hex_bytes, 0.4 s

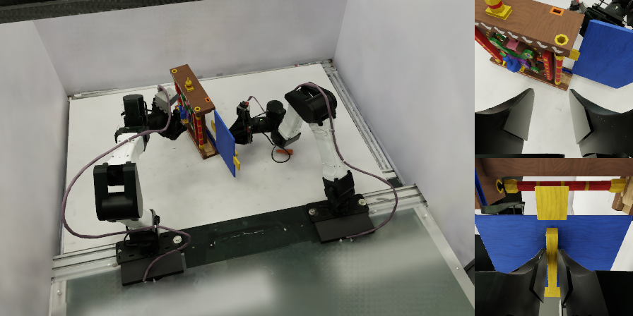R -38 1021 907, -99 -1 -16, 0 100 -1, 14. L -193 941 896, 63 34 70, 75 0 -67, 50. Camera 1148, 0 78 62, 100 0 0

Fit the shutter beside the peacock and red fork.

82786F8127F6801800FFF800800800800800800694
